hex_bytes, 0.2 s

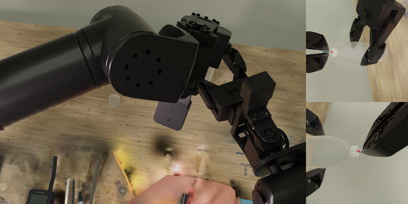R 144 738 474, -36 18 92, 93 0 36, 66. L 145 634 456, 29 68 67, -92 0 39, 4. Camera 866, 5 90 43, 100 -6 0

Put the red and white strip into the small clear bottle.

8008008008008008006FF7FD8007FF800800800FE6
